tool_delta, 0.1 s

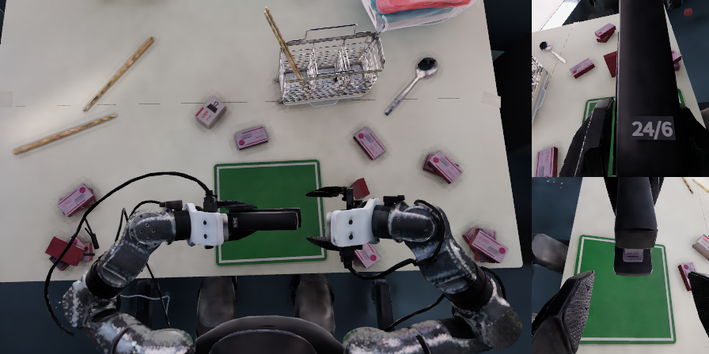R 83 632 68, -81 57 12, -3 -25 97, 66. L -18 661 67, 93 35 12, 4 22 -97, 33. Camera 863, 1 98 21, 100 -1 0

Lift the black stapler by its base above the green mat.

R497495530501497503499 L500500500500500500484
